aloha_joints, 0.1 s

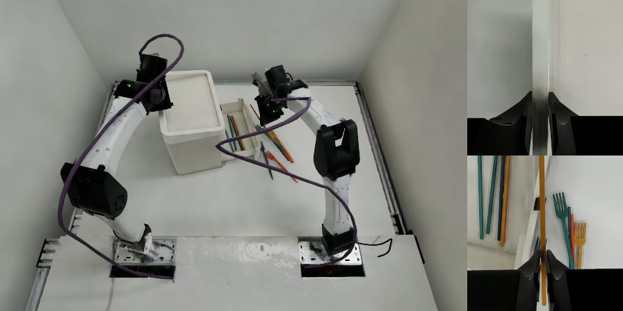R joints 21 123 108 -47 -10 -2, 458 -100 113, 35 32 -88, 45 -88 -14, 4. L joints -14 94 96 -50 -20 -20, 415 254 262, 69 18 -70, 25 -97 0, 15. Camera -175 12 950, 50 0 -87, 1 -100 0
[-0.244, 1.635, 1.676, -0.877, -0.356, -0.352, 0.17, 0.366, 2.149, 1.882, -0.815, -0.181, -0.034, 0.04]

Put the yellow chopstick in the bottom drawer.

[-0.242, 1.656, 1.687, -0.893, -0.350, -0.360, 0.00, 0.382, 2.232, 2.035, -0.875, -0.187, 0.153, 0.00]
